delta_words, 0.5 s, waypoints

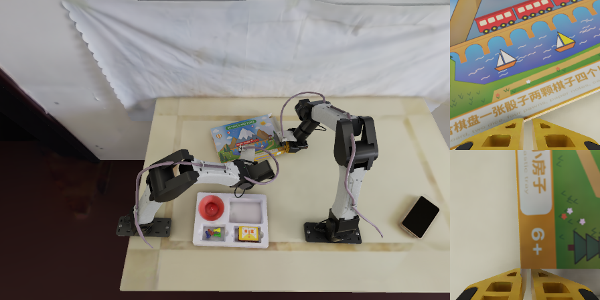R 262 905 493, -36 91 -21, -24 13 96, 3. L 71 887 424, 4 69 73, 100 2 -7, 4. Camera 935, -1 88 48, 100 1 0

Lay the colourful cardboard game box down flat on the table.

R left 34 up 8 near 43 tipnear 2 cw 24 close 3 L left 46 down 9 away 38 tipnear 1 ccw 1 tipright 13 close 1
